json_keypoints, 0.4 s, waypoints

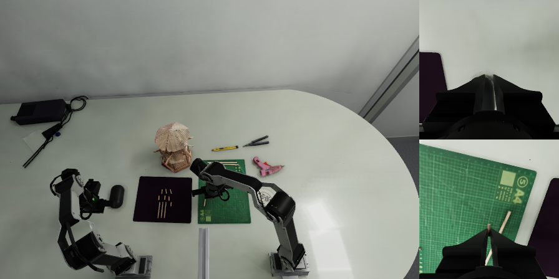R 253 -17 55, 2 5 -100, -19 98 4, 3. L 192 428 95, -1 0 -100, 2 100 0, 12. Camera -106 -19 1015, 56 0 -83, -2 -100 -2
{"right": {"points": [250.3, -22.6, 175.3, 255.2, -28.1, 55.0, 250.9, -5.6, 56.0]}, "left": {"points": [192.8, 427.7, 215.3, 192.4, 443.7, 95.3, 191.8, 412.1, 95.3]}}

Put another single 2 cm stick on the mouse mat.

{"right": {"points": [217.4, 113.1, 171.0, 223.6, 115.9, 50.8, 222.8, 135.7, 52.9]}, "left": {"points": [192.7, 427.5, 215.2, 192.3, 443.7, 95.2, 191.6, 411.7, 95.2]}}
